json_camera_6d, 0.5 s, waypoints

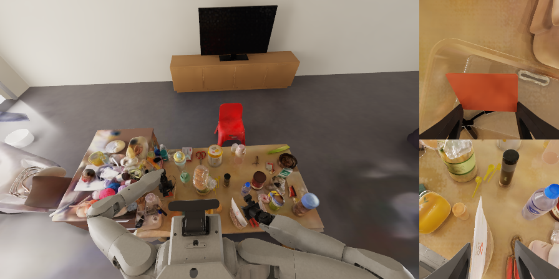R 223 419 1064, -33 -2 94, 87 -39 30, 45. L -341 426 1369, 7 80 60, -96 21 -17, 55. Camera 1395, -2 -64 -77
{"right": {"position": [0.223, 0.419, 1.064], "rotation": [-0.358, -0.922, -0.148, 0.872, -0.387, 0.301], "gripper": 0.045}, "left": {"position": [-0.341, 0.426, 1.369], "rotation": [0.262, 0.560, -0.786, -0.962, 0.215, -0.168], "gripper": 0.055}}

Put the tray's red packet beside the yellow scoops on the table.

{"right": {"position": [0.221, 0.420, 1.064], "rotation": [-0.360, -0.922, -0.145, 0.871, -0.388, 0.303], "gripper": 0.046}, "left": {"position": [-0.340, 0.389, 1.342], "rotation": [0.378, 0.532, -0.758, -0.919, 0.311, -0.240], "gripper": 0.050}}
